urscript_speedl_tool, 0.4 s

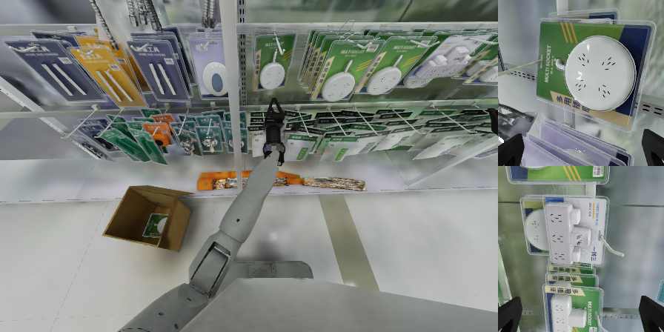R 675 239 364, -5 4 100, 0 -100 4, 89. L 94 401 538, -2 -52 86, -1 86 52, 89. Base. Camera 1164, 0 84 54, 100 0 0

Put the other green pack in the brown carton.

speedl(in_tool([0.000, 0.000, 0.000, 0.00, 0.00, 0.00]), a=5) # right
rq_move(2) # right
speedl(in_tool([0.019, 0.099, 0.039, 0.10, -0.12, 0.13]), a=5) # left
rq_move(0) # left
set_base([0.000, 0.000, 0.000])
